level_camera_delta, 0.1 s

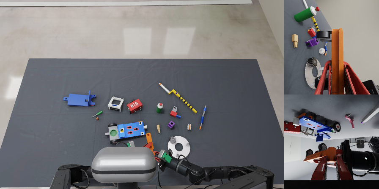R 84 1044 167, -79 40 47, -51 -1 -86, 18. L 59 1042 220, 69 11 72, 34 -92 -18, 16. Camera 1208, 2 89 45, 100 -2 0

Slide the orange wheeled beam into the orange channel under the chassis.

R500501500500500500483 L500500500500500500484
